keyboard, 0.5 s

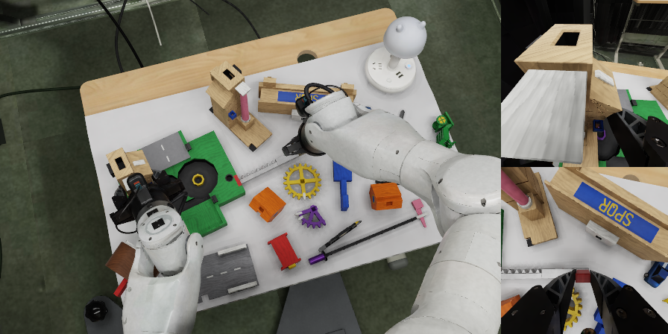R 127 1160 443, -11 97 23, 89 -1 45, 22. L -230 1097 338, -38 64 67, 87 1 49, 58. Camera 1230, 0 95 32, 100 0 0

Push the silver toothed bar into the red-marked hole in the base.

R> a5 f1 s3 x22 L> x41
